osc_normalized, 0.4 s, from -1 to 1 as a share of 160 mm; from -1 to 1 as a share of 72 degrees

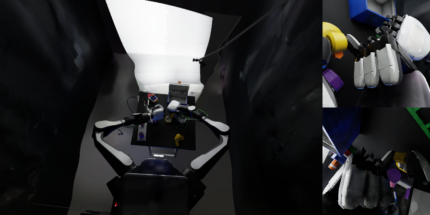R 487 -79 30, -35 36 -86, -71 -70 -1, 16, tips 40 92 66, 43 51 71, 23 74 5, 38 72 -10, 49 71 -26. L 514 56 78, 50 4 -87, 8 -100 0, 20, tips 34 -95 73, 35 -48 75, 17 -76 7, 31 -76 -4, 42 -80 -24. Camera -171 -5 1272, 51 2 -86, 4 -100 0

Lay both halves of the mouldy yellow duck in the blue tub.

[-0.077, -0.148, 0.100, -0.003, -0.004, -0.003, 1.00, 0.000, 0.000, 0.000, 0.000, 0.000, 0.000, 0.000, 0.000, 0.000, 0.000, 0.000, 0.000, 0.000, 0.000, 0.000, 0.049, -0.092, 0.128, -0.003, 0.021, 0.036, 0.99, 0.000, 0.000, 0.000, 0.000, 0.000, 0.000, 0.000, 0.000, 0.000, 0.000, 0.000, 0.000, 0.000, 0.000, 0.000]
